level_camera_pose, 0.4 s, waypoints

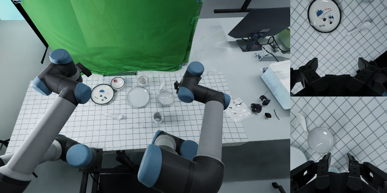R 235 865 479, -3 100 7, 76 7 -64, 34. L -357 770 437, -3 100 -2, 76 1 -65, 85. Camera 1088, 1 88 47, 100 -1 0
R559716370497600507576507436034 L411693359497600498576501435085

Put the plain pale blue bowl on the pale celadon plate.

R556752375474594524567535435034
